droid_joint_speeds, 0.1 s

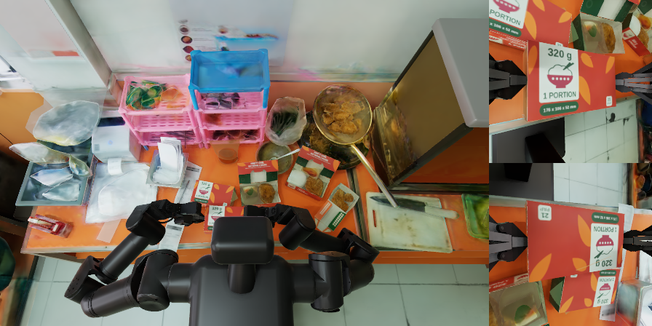R joints -15 -42 52 -150 16 76 60, 253 -37 99, 7 54 -84, 100 -3 6, 0. L joints 23 57 -2 -143 -3 36 -68, 260 175 102, 2 -59 -81, -100 3 -5, 0. Camera -33 -9 1300, 42 0 -91, 1 -100 0

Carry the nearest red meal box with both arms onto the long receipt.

[0.00, 0.23, 0.17, 0.08, 0.45, 0.04, 0.18, 1.00, 0.28, 0.00, 0.33, 0.08, 0.07, -0.17, -0.02, 1.00]
